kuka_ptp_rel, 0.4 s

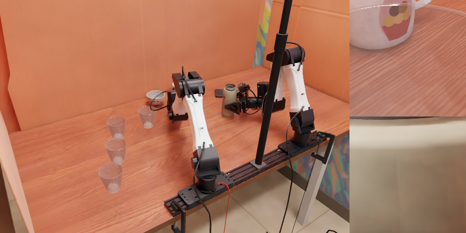R joints -7 119 23 81 -47 -9, 376 -175 71, 75 65 -15, 65 -76 -2, 91. L joints -18 138 72 48 24 9, 537 4 38, 70 -65 -29, -68 -73 0, 72. Camera -588 741 782, 73 -45 -52, -53 -85 0

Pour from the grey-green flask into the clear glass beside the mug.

R: GRIP(73.5)
L: PTP_REL {A1 -0.91, A2 3.38, A3 7.89, A4 -4.76, A5 0.11, A6 -0.21}
L: GRIP(65.3)
